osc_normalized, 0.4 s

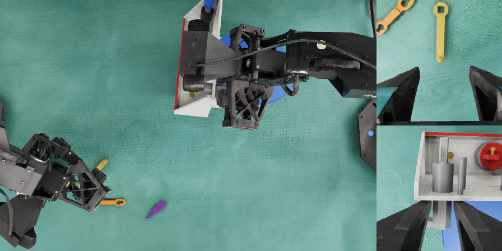R 43 -57 193, 8 31 -95, 100 -8 6, 18. L -88 186 85, 10 -8 -99, 61 79 0, 50. Camera -143 22 801, 20 -4 -98, 2 -100 4

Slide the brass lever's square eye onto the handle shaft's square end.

[0.000, 0.000, 0.000, 0.000, 0.000, 0.000, 1.00, 0.002, -0.004, -0.074, 0.012, 0.003, 0.003, -0.43]
